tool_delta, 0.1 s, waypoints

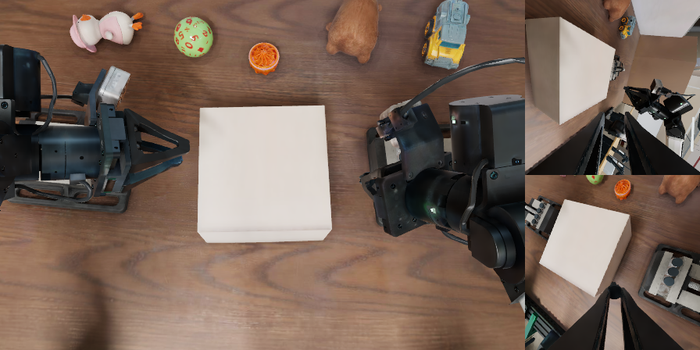R 134 541 144, -40 84 37, 89 25 38, 15. L -103 499 168, 88 46 16, 43 -88 21, 26. Camera 712, -1 96 27, 100 1 0

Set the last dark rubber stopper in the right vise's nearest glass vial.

R477582521460465529496 L508459442525523598501
